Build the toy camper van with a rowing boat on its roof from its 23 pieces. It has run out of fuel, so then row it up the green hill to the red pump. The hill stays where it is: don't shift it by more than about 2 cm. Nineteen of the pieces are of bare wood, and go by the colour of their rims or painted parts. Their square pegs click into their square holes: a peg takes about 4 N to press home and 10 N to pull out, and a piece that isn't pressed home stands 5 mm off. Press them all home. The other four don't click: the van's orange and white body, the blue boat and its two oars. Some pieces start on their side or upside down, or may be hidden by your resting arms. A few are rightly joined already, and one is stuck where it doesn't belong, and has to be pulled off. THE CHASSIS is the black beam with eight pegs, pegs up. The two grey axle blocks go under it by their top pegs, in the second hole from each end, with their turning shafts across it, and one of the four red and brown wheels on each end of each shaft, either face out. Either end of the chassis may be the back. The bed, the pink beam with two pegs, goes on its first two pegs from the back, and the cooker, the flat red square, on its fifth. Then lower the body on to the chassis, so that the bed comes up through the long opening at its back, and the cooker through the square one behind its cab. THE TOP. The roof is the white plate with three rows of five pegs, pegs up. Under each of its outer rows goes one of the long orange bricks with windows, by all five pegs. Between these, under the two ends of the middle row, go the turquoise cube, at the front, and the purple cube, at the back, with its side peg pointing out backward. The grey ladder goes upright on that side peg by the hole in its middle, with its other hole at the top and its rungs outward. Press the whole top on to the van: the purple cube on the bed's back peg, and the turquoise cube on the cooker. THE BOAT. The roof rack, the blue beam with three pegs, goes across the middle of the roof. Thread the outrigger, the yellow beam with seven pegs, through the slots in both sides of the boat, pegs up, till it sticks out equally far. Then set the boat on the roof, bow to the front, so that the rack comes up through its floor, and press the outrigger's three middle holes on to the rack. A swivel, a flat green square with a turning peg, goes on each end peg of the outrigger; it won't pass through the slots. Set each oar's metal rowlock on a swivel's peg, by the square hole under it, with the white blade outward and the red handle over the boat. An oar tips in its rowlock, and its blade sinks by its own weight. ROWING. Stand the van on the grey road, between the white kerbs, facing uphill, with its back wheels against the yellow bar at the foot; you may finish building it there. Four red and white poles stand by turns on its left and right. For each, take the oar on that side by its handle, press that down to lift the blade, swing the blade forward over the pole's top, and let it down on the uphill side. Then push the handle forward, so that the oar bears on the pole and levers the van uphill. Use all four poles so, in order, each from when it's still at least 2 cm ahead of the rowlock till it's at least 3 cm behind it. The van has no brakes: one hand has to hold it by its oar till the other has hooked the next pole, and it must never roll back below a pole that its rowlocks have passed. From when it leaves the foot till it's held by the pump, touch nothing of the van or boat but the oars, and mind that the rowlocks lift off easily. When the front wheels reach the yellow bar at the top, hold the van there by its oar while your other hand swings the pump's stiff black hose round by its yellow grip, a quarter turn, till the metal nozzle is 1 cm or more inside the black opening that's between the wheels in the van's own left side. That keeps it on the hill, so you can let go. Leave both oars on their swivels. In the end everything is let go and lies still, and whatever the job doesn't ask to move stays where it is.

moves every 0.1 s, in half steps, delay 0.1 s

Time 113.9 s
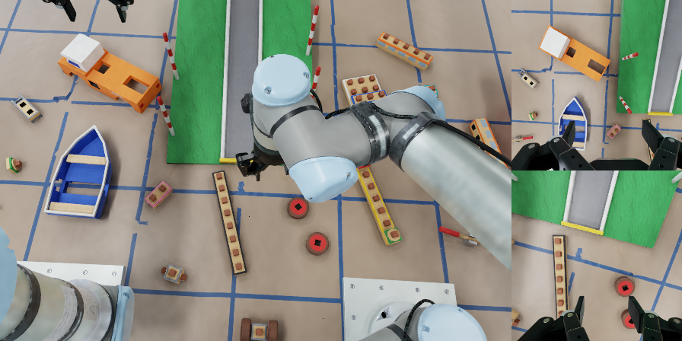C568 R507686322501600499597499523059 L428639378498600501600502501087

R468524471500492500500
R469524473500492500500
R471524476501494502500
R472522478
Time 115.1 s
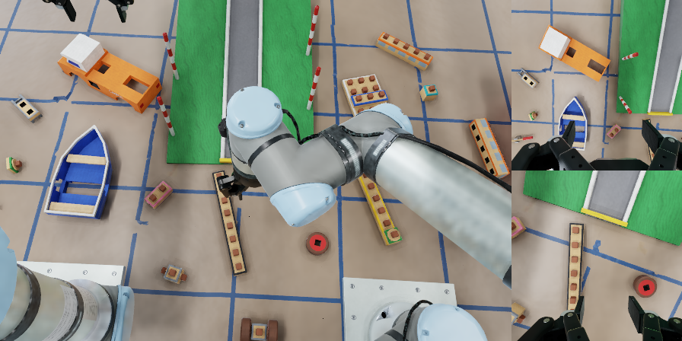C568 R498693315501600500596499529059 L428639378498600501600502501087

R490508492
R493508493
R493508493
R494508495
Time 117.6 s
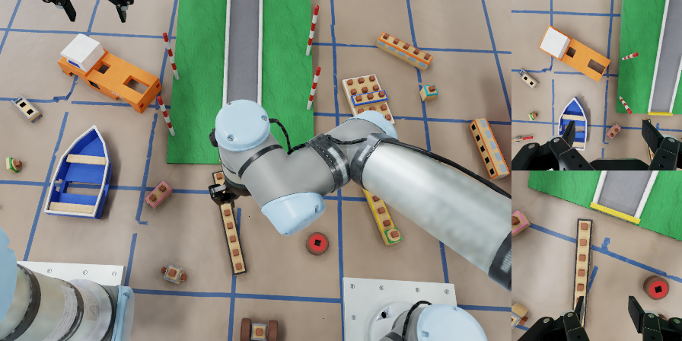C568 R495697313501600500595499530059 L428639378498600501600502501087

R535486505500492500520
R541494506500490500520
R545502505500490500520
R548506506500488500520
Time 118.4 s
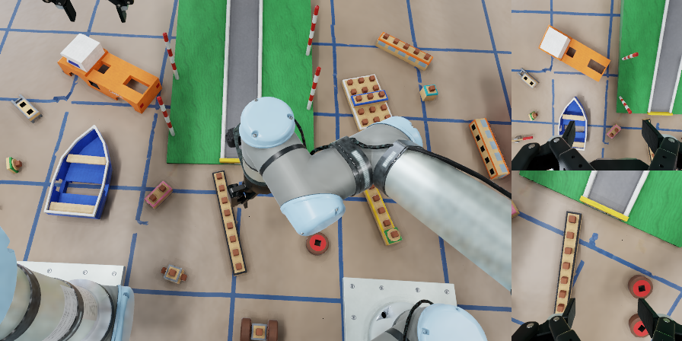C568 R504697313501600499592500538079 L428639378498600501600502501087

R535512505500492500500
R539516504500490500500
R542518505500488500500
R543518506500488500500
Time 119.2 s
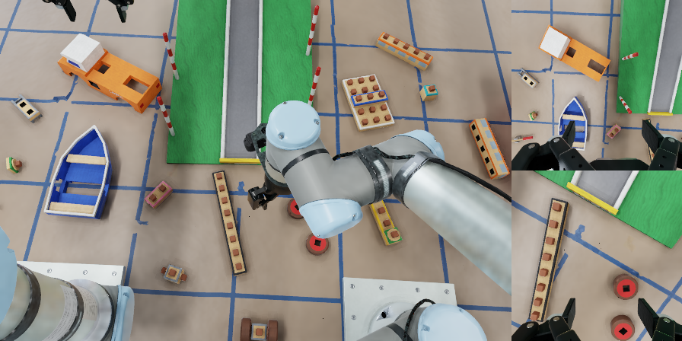C568 R513701315501600499589500546079 L428639378498600501600502501087

R538520505501490502500
R533520506500490500500
R529520504500492500500
R527520503500492500500
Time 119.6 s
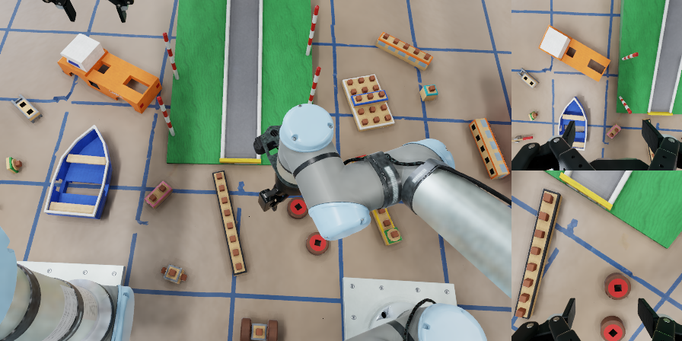C568 R518704315500600499586500550079 L428639378498600501600502501087

R525518505500494500500
R524516503
R522514504500496500500
R519514504
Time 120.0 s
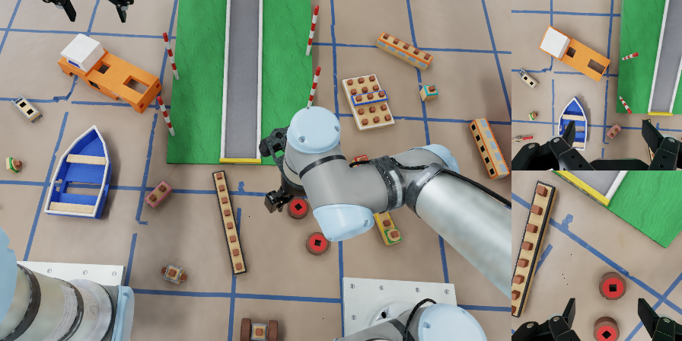C568 R521706315500600499585500553079 L428639378498600501600502501087

R517512503500496500500
R516510501
R513508501
R511508502500496500500
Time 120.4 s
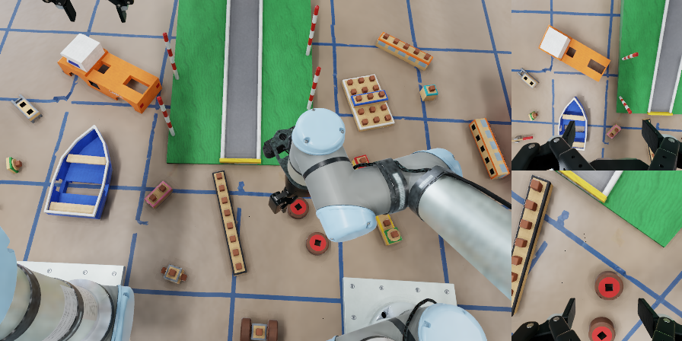C568 R523708316500600499584500554079 L428639378498600501600502501087

R508508502
R507508503
R507510503
R506510501
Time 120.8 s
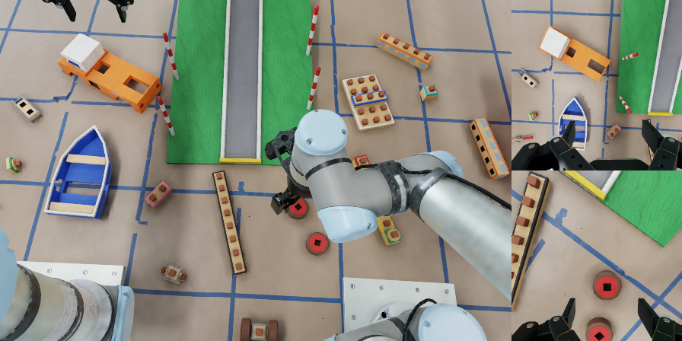C568 R524709316500600499583500555079 L428639378498600501600502501087

R506508501
R506508501
R506508501
R506508501
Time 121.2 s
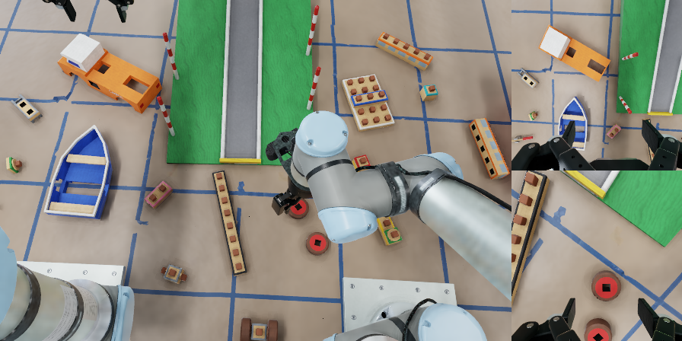C568 R524710316500600499583500555079 L428639378498600501600502501087

R506508501500498500500
R506508501
R506506501
R506506501
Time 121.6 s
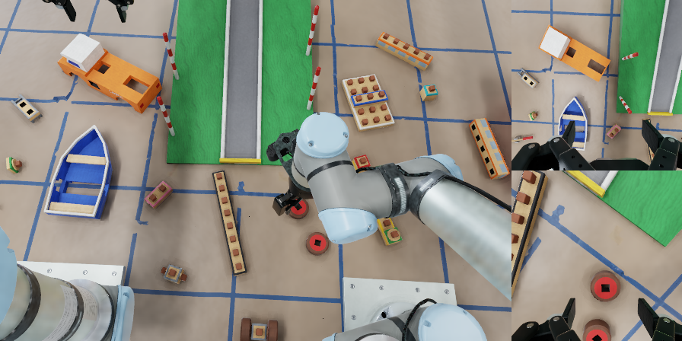C568 R525711316500600499583500556079 L428639378498600501600502501087

R506506501
R504506502
R504504502
hold
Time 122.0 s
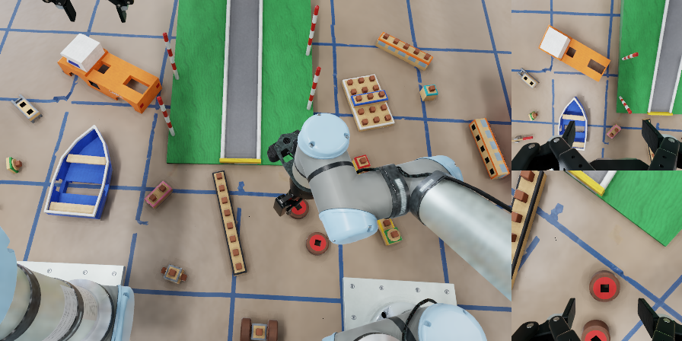C568 R525711316500600499583500556079 L428639378498600501600502501087

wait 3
R500512500
R498520501500498500500
R498526501
R498530501
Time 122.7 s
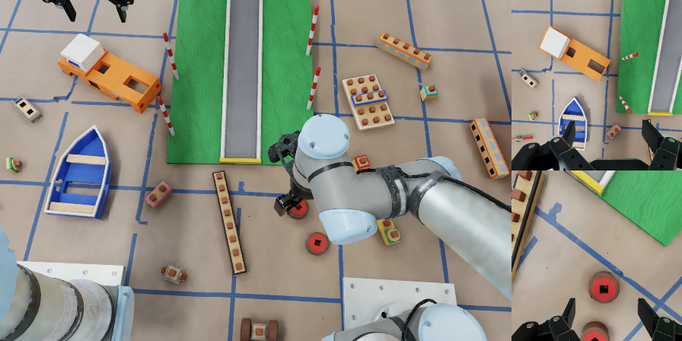C568 R526713316500600499583500556079 L428639378498600501600502501087

R500530500
R500530500
R500528500
R500526500
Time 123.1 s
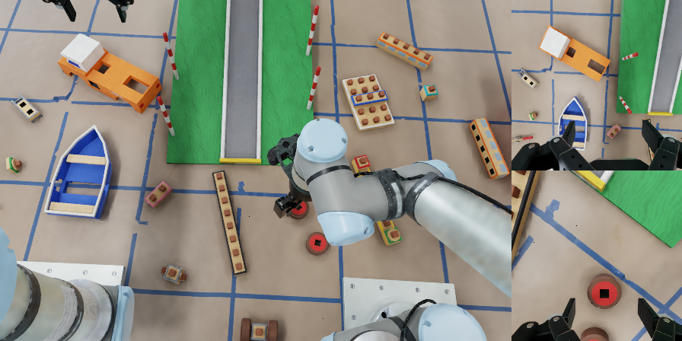C568 R525716316500600499582500557079 L428639378498600501600502501087

R500524500
R500522500
R500520500
R500518500
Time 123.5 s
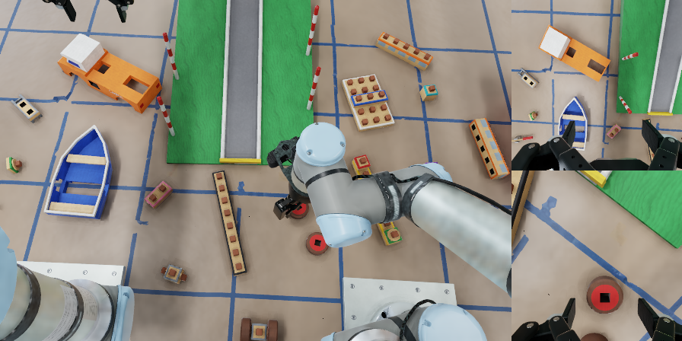C568 R525719316500600499582500557079 L428639378498600501600502501087

R500516500
R500514500
R500514500
R500512500
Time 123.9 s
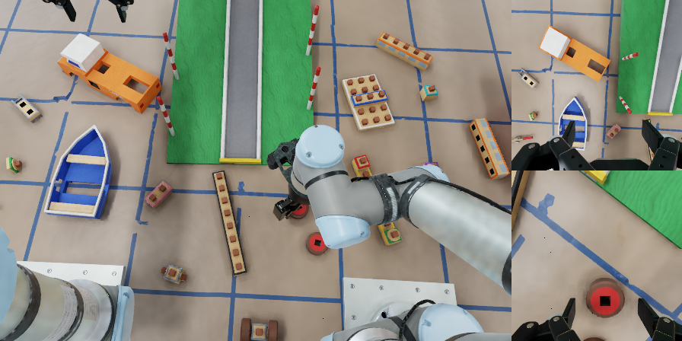C568 R525721316500600499582500557079 L428639378498600501600502501087

R500512500
R500510500
R500508500
R500508500
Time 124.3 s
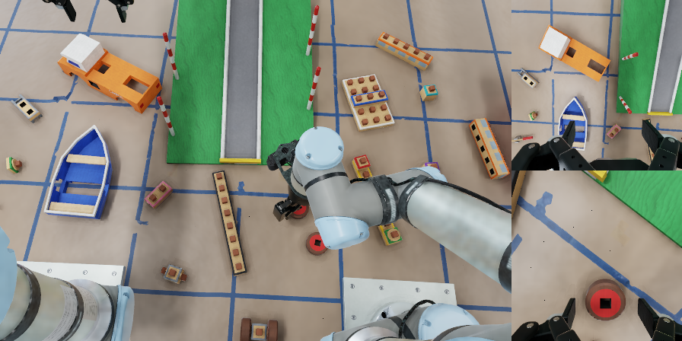C568 R526723316500600499582500557079 L428639378498600501600502501087

R500508500
R499508498
R499508498
R499508498
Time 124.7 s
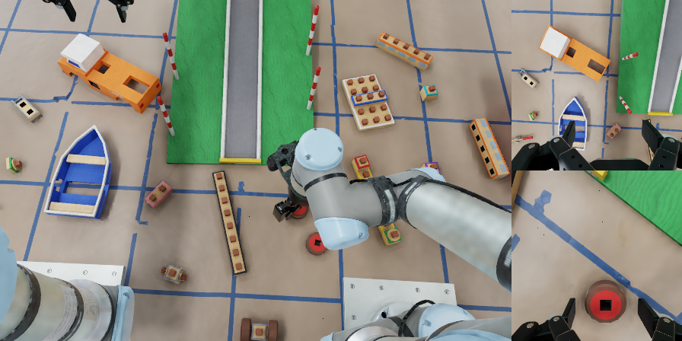C568 R526724316500600499582500557079 L428639378498600501600502501087

R498508501
R498508501
R498508501
R500506500
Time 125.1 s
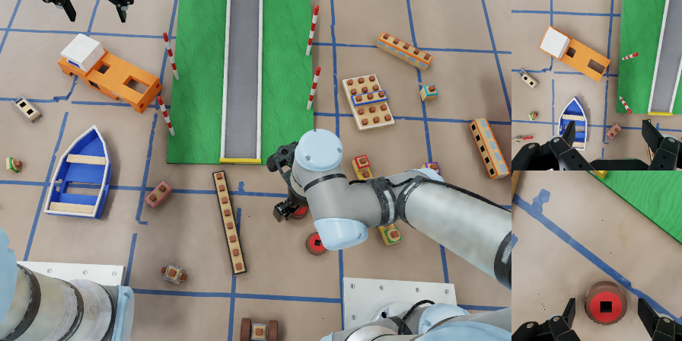C568 R526725316500600499582500557079 L428639378498600501600502501087

R499504498502500499460
R499502498502500499460
R499502498502500499460
hold
